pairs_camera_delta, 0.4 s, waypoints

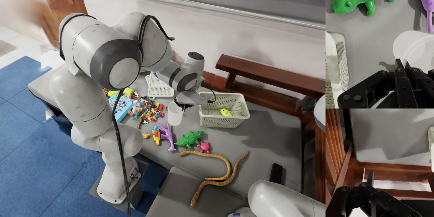R 553 27 602, 19 23 95, -92 -29 26, 88. L 118 3 950, -5 64 77, -100 -8 0, 5. Camera 859, 0 -63 -77

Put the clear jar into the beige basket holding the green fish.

L: position x=-2 y=-33 z=-43 rotation rx=+0.4 ry=+0.3 rz=-0.3 grip=-5
